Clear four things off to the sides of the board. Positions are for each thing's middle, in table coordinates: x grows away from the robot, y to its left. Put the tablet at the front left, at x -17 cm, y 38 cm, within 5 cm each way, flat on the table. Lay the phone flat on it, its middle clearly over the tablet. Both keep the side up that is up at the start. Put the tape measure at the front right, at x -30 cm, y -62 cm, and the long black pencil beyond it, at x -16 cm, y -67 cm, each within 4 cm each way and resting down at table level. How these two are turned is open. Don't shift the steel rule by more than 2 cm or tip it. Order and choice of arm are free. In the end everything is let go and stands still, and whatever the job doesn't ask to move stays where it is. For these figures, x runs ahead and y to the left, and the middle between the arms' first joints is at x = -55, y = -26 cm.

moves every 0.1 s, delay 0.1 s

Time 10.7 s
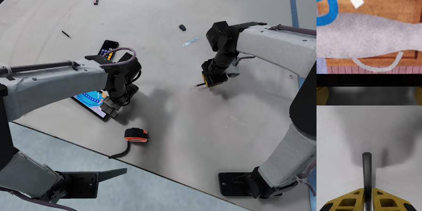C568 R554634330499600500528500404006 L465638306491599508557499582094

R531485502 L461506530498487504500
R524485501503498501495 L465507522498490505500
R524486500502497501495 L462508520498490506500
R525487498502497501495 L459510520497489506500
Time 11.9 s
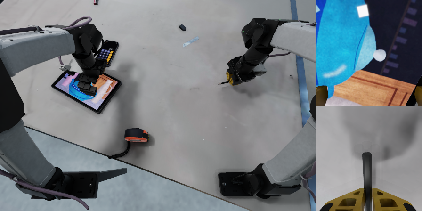C568 R580632331499600498527498404006 L436637330487599505521498598094

R531491502 L457512513496488502500
R524492503 L465512507496490502500
R524495502500497500495 L465512505496490502500
R525497501 L463512504496489502500
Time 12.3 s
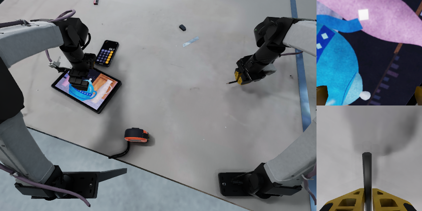C568 R588631331499600498527498404006 L425637336487599503509498600094

R531499502 L456512506496487501500
R524498501 L464512503496489501500
R522501501 L464512497496494501500
R522504501500498500495 L463512492496497501500
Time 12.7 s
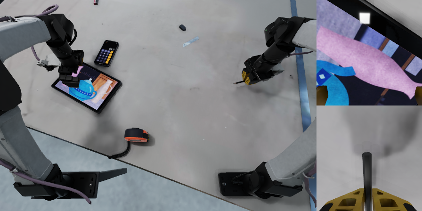C568 R596632331499600497527498404006 L414637339486599502497498600094

R526507501 L456512489496499501500
R521505501 L465512489496500501500
R512505501 L467512490496502501500
R506505504502497499495 L467512489496504500500
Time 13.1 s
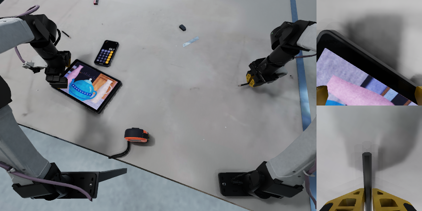C568 R602635330498600495527495404006 L402637338486599500492498600094

R504508502 L462512488496504500500
R503508499 L467512489496503500500
R502506497 L474512491496504499500
R502505495 L478512493497504499500
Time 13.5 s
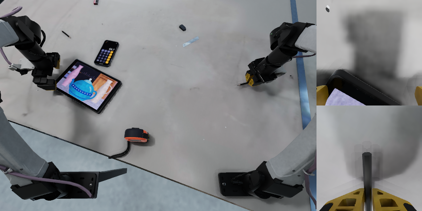C568 R603638333499600497528498404006 L390636335485599500492499600094

R502505494 L476513493497503500500
R502505493 L477513493497502500500
R502505493 L484510496497503500500
R501505493 L487508498498503500500
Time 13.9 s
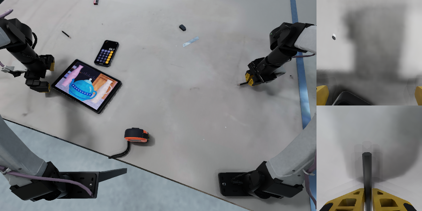C568 R603638333499600498529498404006 L384638333486599499492500600094

R501505493 L488507499498503500500
R501505493 L489508498
R502504494 L489508497
R502502497 L489509496
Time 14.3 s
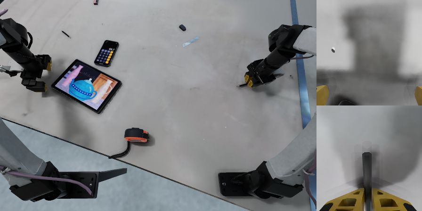C568 R603639332499600496529497404006 L380638334485599499494500600094

R502500498 L491508497
R502499499 L494508498
R502499499 L497508498
R502499500 L498509498
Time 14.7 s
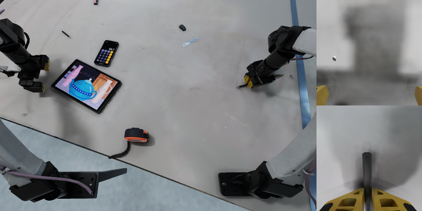C568 R603640331499600496530497405006 L378637333485599499494500600094

R502499499 L498509497
R502498500 L499507498
R501498500 L499503499
R501498501
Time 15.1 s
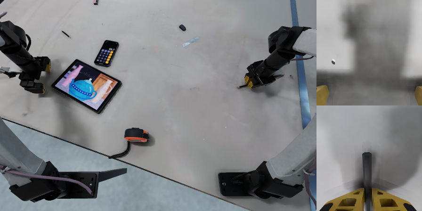C568 R603640331499600496529496404006 L378639333486599498495502600094

R500498501
R500498501
R500498501
R500498501
R500498501
R500498501
R500496501501500500540 L500485500
R500495501501500500540 L500470500
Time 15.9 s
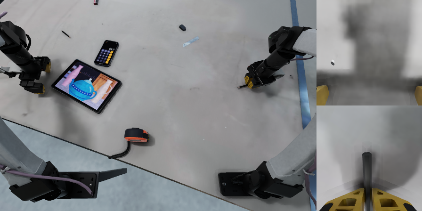C568 R603640331499600496529496404013 L378639333486599497495502600094

R500493501501500500534 L499461501
R500475501501500500511 L513460500503502501500
R500457502501500500505 L528459496504505501500
R502446508504500499500 L540466493504507501500
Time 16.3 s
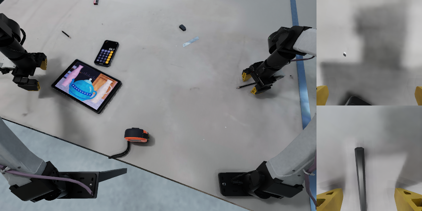C568 R603639329498600492529492405054 L379632332487599494496505600094

R503443514508500498500 L549474492504509501500
R503448512507500498500 L552487491503510501500
R502465509505500499500 L550494490503509500500
R501479508505500499500 L548494489503508500500
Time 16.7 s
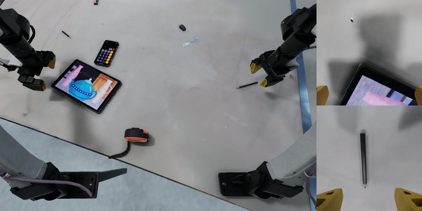C568 R603624330499600493529494405054 L392628329486599496507505600094

R501488505504500499500 L547491489504507500500
R501489504503500499500 L548490490504507500500
R500489504503500499500 L549491490504507500500
R500489504503500499500 L548493490504507500500
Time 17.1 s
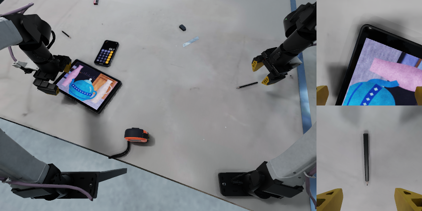C568 R603623331499600494529495405054 L404628326486599497516505599094

R500490504 L548494489504507500500
R500492503 L547494488504507500500
R500496502 L547493488504507500500
L546494488504507500500
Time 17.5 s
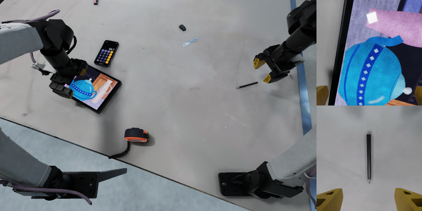C568 R603620332500600497529497404054 L421629322485599499528505596094

L546494488504507499500
L546495487504507499500
L546495487504507499500
L546495486504507499500
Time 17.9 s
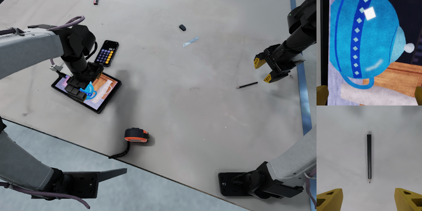C568 R604620332500600497529497404054 L435630319485599500538505592094

L543494487504506499500
L531494490504503499500
L525494491503502499500
L522494492503502499500
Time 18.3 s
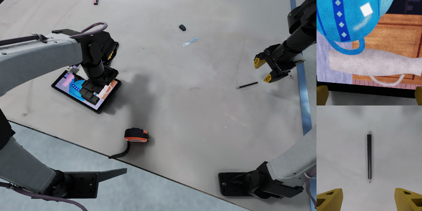C568 R604619332500600497529497404054 L447631317485599502545505589094

L523495492503503499500
L522495493503502499500
L518495494503501499500
L515495495503501499500
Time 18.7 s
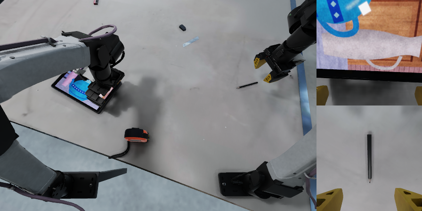C568 R604619332500600497529497404054 L453631315485599503549504587094

L514496495
L514496496502501499500
L515496496
L515496497502502499500
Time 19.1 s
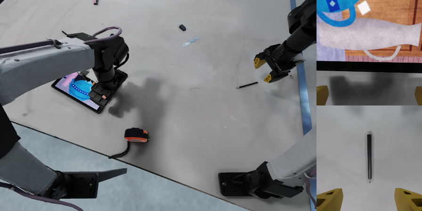C568 R604619332500600497529497404054 L456631314485599504550504587094

L512496498
L509497498
L507497498
L506498498
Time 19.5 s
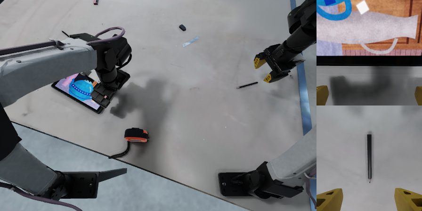C568 R604619332500600497529497404054 L458631314485599505551503586094

L505498498
L503498499
L501498500
L501498500
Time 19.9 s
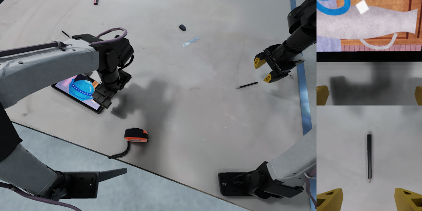C568 R604619332500600497529497404054 L459631313486599505551503586094

L501498500
L500498500
hold
hold
hold
L500498500
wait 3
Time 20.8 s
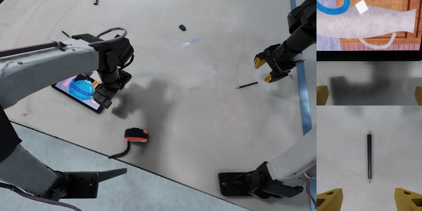C568 R604619332500600497529497404054 L459630313486599506551502586094

hold
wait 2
L499509500
L499516501
L497520499
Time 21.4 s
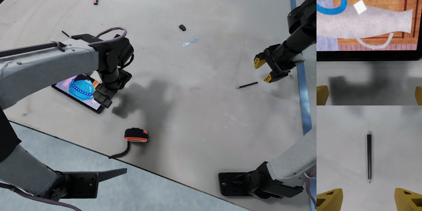C568 R604620332500600497529497404054 L459630314486599507551501586094

L496521497
L496521497497499501500
L496521496496500501500
L496522496495500502500
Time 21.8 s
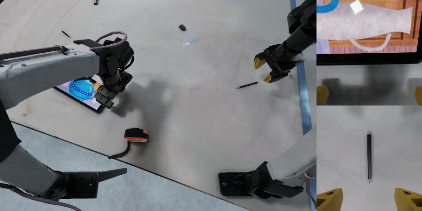C568 R604620332500600497529497404054 L460633315488599510551497586094

L496523495495500502500
L496525495495500502500
L496524494494500502500
L496521494494500502500
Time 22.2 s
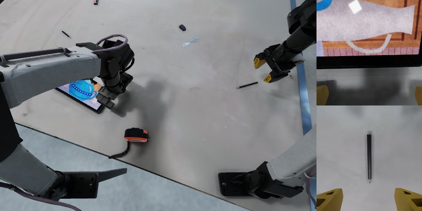C568 R604620332500600497529497404054 L460636315489599511551497586094

L496518495495500502500
L496517495495500502500
L496517494495500502500
L496516494495500502500
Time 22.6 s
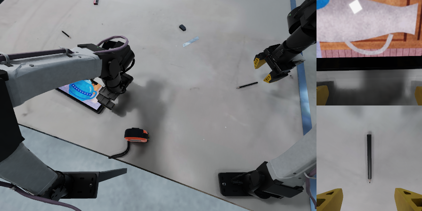C568 R604620332500600497529497404054 L460637315488599511551497586094

L496516494495500502500
L496513495495500502500
L498507497
L499503499
